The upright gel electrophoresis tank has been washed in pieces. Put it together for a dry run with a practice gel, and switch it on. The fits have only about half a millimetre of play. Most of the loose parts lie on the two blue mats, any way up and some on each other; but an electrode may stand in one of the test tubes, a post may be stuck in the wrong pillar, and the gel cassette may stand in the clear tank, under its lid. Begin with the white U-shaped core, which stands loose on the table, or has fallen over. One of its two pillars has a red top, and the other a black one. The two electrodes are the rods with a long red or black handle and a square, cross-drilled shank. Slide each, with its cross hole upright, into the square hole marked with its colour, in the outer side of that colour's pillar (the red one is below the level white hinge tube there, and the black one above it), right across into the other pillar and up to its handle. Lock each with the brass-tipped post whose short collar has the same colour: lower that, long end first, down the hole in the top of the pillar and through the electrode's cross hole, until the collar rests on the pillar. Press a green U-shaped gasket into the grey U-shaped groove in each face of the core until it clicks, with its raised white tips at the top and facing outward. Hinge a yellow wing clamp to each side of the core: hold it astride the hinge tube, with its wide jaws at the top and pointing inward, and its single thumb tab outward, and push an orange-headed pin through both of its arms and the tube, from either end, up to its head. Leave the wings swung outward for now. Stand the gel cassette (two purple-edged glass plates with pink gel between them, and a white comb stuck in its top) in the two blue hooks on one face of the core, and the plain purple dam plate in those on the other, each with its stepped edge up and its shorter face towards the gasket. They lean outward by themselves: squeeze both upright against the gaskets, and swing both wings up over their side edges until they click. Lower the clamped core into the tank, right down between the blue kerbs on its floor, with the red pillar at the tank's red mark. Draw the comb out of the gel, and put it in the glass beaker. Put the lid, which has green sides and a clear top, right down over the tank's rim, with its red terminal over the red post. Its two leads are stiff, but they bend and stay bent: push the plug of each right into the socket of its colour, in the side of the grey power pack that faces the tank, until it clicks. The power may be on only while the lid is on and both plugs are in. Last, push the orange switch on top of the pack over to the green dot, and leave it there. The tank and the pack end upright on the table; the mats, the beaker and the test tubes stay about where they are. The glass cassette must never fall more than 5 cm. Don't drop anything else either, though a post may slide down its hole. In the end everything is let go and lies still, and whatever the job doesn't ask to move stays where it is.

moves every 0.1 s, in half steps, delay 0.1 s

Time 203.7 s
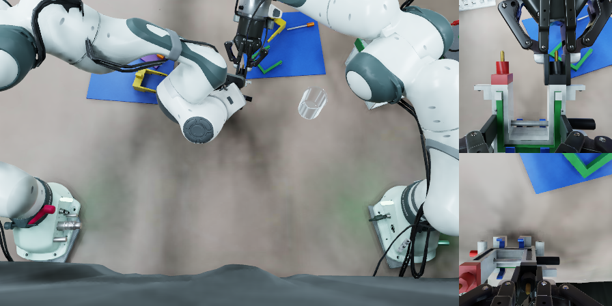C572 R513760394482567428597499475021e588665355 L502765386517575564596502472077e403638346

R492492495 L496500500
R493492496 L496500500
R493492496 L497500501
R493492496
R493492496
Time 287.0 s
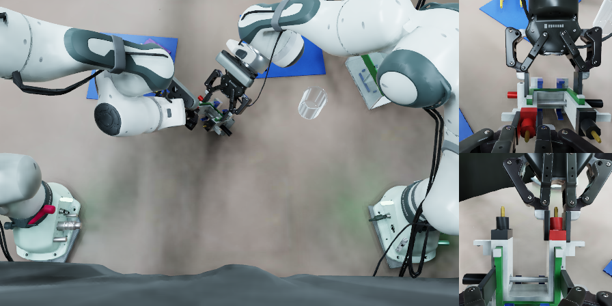C572 R491764366440554441430501571077e593646345 L479756366543581540569499428021e386619322

R497504493511504490490
R498504496509504494490
R499502497506502494490
R499502497506502494490
R499502497506502494490
R499502497506502494490
R499502497506502494490
R499502497506502494490
R499502497506502494490
R499502497506502494490
R499502497506502494490
R499502497506502494490
R499502497506502494514
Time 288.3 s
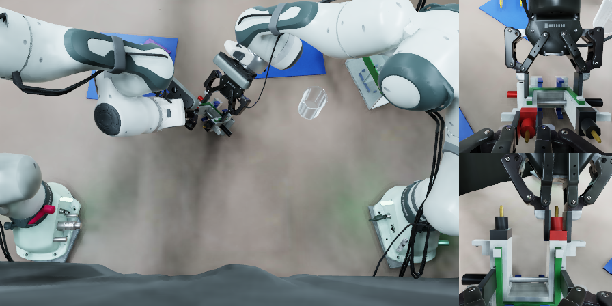C572 R491765365441557443430500572077e592645343 L479756366543581540569499428021e386619322

R499502497506502494511
R499502497506502494510
R500502496505502496508
R502494489
R504490491
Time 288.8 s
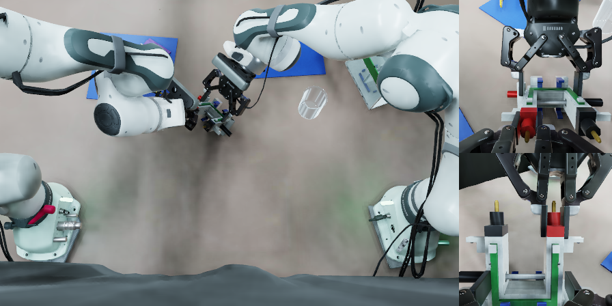C572 R490766366442560445431500572087e592645342 L479756366543581540569499428021e386619322

R505490492
R505488492
R505488492
R505488492
R505490492
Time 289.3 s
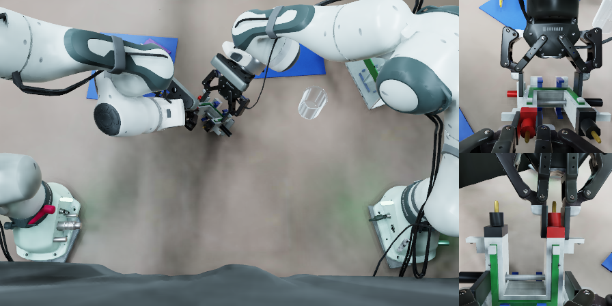C572 R490766366442560445431500572087e591645341 L479756366543581540569499428021e386619322

R506492494
R505494496
R506492502
R507488507
R508486510
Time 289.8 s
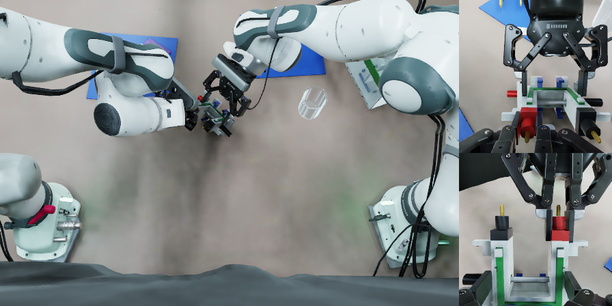C572 R491765365443560445431500572087e592643341 L479756366543581540569499428021e386619322

R507484512498500499500
R507484512
R507484512
R506492509
R507498507
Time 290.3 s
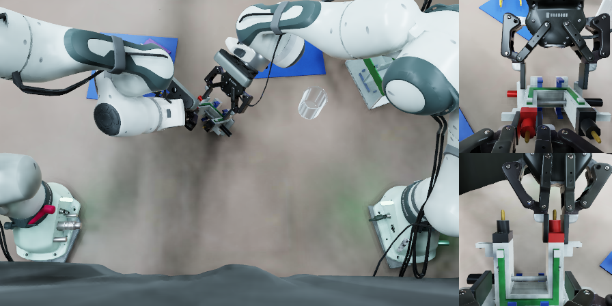C572 R492762366442560445431501573087e593642340 L479756366543581540569499428021e386619322

R507502504
R506504502
R506504502
R506504502
R503504502
hold
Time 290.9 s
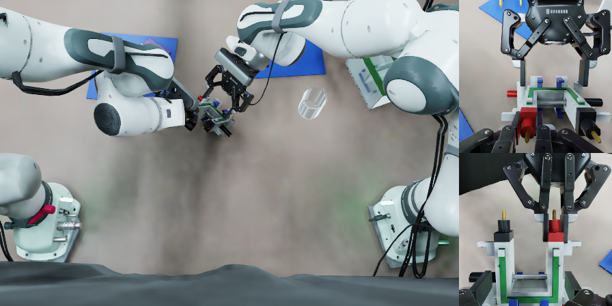C572 R493761367442560444431501572087e593642340 L479756366543581540569499428021e386619322

hold
hold
R496500500
R496502502
R498502503
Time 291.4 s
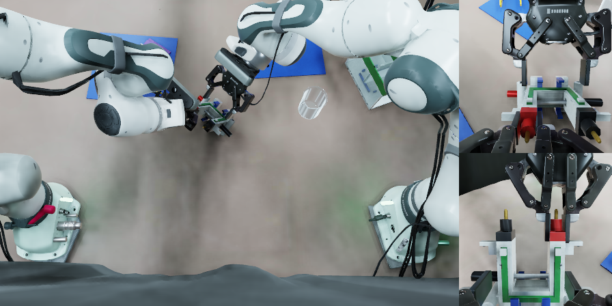C572 R493761367443560444430501572087e594642340 L479756366543581540569499428021e386619322

R498502503
R498502503
R498502503
R496502502
R496502502500498500474
R496504502500498500474
R496506500500500500475
R495508497499500502489
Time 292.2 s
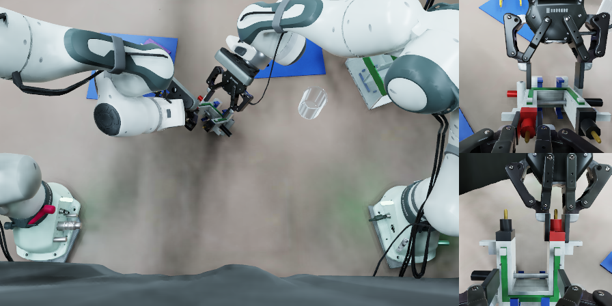C572 R493761367443560444430501572067e594642340 L479756366543581540569499428021e386619322

R492510495
R490510493
R489510495
R489510495
R489508498
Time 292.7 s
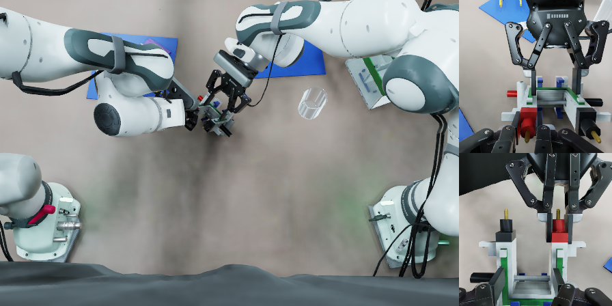C572 R492762365444560443430502571061e593643341 L479756366543581540569499428021e386619322

R490506501
R492506502
R492506502
R492506502
R492506502
R492506502
R493504500
R494504498
